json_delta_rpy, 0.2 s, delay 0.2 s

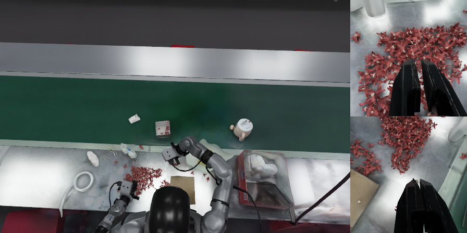R 280 55 122, -24 61 -76, 85 51 14, 3. L 173 210 46, 82 -21 -54, -22 -97 5, 8. Camera 17 -5 1030, 49 3 -87, 6 -100 0

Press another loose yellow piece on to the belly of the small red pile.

{"right": {"position": {"x": -0.8, "y": -1.5, "z": -0.6}, "rotation": {"roll": 0.0, "pitch": -0.3, "yaw": 0.5}, "grip": 0.00}}
